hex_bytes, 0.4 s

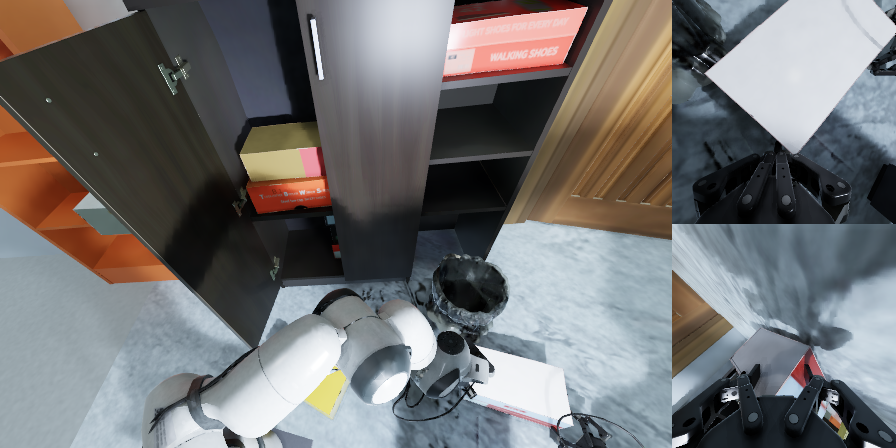R 592 1149 134, -25 46 85, -61 60 -51, 73. L 307 1124 231, 26 96 -10, 38 -20 -90, 0. Camera 1218, -9 73 68, 99 12 0

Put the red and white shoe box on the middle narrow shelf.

76D7757A47F580B8072E78B788371A7E984F807FFF
